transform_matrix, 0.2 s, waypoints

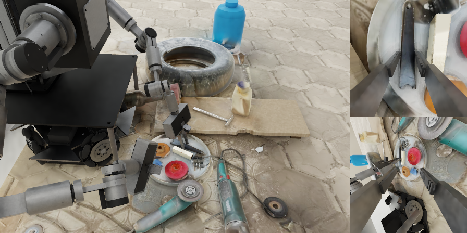R 310 -290 201, 25 67 -70, -24 -66 -71, 46. L 403 -9 22, 27 -12 -96, -41 -91 0, 29. Camera 418 -939 970, -5 76 -64, 100 7 0
right matrix: 0.938 -0.242 0.250 0.310 -0.348 -0.659 0.667 -0.290 0.003 -0.712 -0.702 0.201; gripper: 0.046
left matrix: 0.871 -0.410 0.270 0.403 -0.392 -0.912 -0.121 -0.009 0.296 -0.001 -0.955 0.022; gripper: 0.029

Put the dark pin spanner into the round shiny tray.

right matrix: 0.940 -0.236 0.245 0.311 -0.341 -0.663 0.666 -0.290 0.005 -0.710 -0.704 0.201; gripper: 0.045
left matrix: 0.873 -0.410 0.263 0.402 -0.393 -0.912 -0.115 -0.010 0.287 -0.003 -0.958 0.022; gripper: 0.041
